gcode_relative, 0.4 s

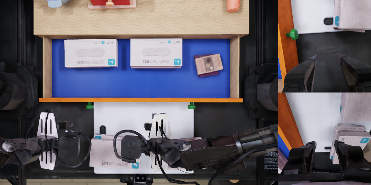R -130 -20 118, 1 36 -93, -100 3 0, 34. L -128 221 111, 0 -34 -94, -100 1 -1, 35. Camera 1 -3 755, -1 1 -100, 0 -100 -1

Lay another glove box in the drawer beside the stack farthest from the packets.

T1 G91 G1 X-40.7 Y-13.1 Z-4.2 A-0.1 B0.2 C-0.2 S34.2
T2 G91 G1 X-39.1 Y-7.3 Z-4.9 A0.0 B0.0 C-0.5 S34.0
